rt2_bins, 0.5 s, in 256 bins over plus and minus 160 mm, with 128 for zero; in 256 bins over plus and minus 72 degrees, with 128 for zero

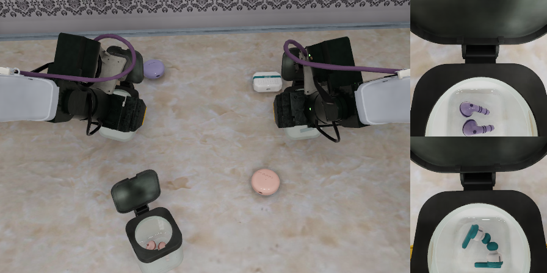R 447 -211 58, 64 6 -77, 8 -100 -1, 75. L 468 148 56, 58 -27 -77, -39 -92 4, 75. Camera -120 5 703, 62 -3 -78, -5 -100 0

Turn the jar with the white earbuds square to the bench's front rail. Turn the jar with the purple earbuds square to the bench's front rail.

0 125 132 145 128 128 134 0 125 112 112 131 128 157 88
